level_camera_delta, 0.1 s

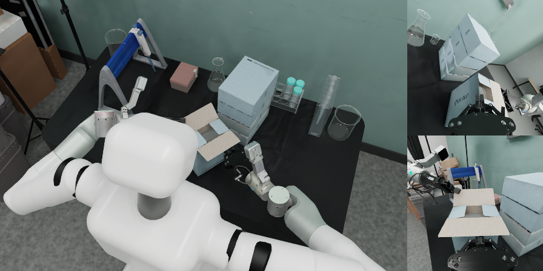R 75 1070 650, -57 15 81, 81 1 58, 0. L -71 1031 740, 92 30 27, 40 -70 -59, 1. Camera 1255, 0 83 55, 100 0 0

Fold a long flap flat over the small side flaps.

R497469503499500499500 L500500500500500500499
